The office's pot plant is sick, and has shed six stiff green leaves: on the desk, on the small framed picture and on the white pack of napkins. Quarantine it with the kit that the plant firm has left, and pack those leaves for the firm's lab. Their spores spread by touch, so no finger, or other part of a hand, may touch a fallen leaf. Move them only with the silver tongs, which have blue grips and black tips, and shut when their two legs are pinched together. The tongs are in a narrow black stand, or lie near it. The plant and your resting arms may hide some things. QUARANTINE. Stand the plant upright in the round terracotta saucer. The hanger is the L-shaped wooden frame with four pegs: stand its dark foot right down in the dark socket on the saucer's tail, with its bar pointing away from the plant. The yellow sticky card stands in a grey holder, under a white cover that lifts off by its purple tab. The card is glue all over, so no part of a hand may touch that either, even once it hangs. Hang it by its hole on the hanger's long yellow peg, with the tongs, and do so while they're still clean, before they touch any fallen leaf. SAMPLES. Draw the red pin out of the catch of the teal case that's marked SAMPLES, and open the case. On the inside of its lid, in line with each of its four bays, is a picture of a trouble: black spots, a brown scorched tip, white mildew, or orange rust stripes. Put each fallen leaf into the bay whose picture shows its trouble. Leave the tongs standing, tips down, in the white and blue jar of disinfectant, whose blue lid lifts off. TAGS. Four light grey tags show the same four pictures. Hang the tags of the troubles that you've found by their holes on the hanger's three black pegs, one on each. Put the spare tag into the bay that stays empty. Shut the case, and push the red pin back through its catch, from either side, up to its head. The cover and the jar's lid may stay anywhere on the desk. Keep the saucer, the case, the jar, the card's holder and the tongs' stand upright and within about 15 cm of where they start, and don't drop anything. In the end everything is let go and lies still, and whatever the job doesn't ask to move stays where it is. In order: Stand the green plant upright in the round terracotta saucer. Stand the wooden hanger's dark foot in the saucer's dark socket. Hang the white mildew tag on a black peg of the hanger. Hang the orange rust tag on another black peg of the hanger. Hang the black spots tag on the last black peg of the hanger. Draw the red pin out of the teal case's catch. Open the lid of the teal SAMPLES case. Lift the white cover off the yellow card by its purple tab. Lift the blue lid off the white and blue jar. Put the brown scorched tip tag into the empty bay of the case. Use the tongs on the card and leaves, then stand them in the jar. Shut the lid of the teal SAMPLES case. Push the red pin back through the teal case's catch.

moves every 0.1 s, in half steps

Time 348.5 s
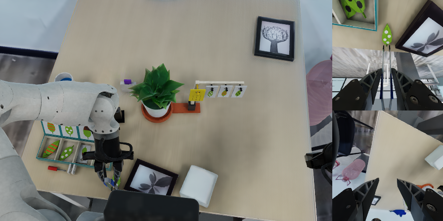C564 R602695311492594533402499478043e601599219 L458725294504572431600498503023e406626312

L500510500
L500508500e494516499
L502504500e494514497
L502504498
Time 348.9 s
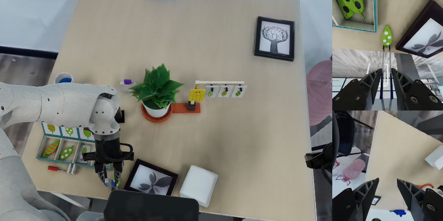C564 R602695311492594533402499478043e601599219 L458726294504572431600498503023e406628311

L500502500500500500486
L500500500500500500486
L500500500500500500490
L500500500500500500492
